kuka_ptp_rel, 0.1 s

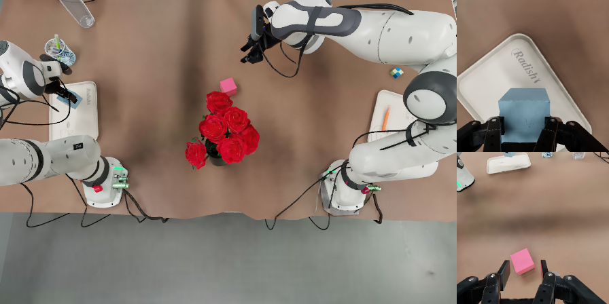R joints -2 9 41 -124 48 145 -87, 444 -70 241, -3 63 -78, 100 -2 -5, 49. L joints 15 -15 13 -165 6 150 48, 314 687 107, 1 0 -100, -43 -90 0, 52. Camera -158 -11 1122, 23 0 -97, 1 -100 0

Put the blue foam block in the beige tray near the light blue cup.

R: PTP_REL {A1 0.05, A2 0.28, A3 -0.04, A4 0.31, A5 -0.38, A6 -0.24, A7 0.09}
R: GRIP(49.8)
L: PTP_REL {A1 -0.29, A2 1.71, A3 0.30, A4 0.01, A5 -0.46, A6 1.65, A7 0.43}
L: GRIP(10.9)
